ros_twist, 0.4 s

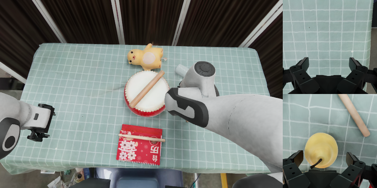R 532 -187 59, 0 1 -100, -100 -7 0, 85. L 330 402 152, 0 0 -100, -100 0 0, 84. Camera 248 -5 844, 35 3 -93, 9 -100 0

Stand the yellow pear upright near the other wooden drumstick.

right_twist: {linear: {x: 0.000, y: 0.001, z: 0.001}, angular: {x: 0.00, y: 0.00, z: 0.00}}
right_gripper: {position: 0.085}
left_twist: {linear: {x: 0.000, y: 0.000, z: 0.000}, angular: {x: 0.00, y: 0.00, z: 0.00}}
left_gripper: {position: 0.085}
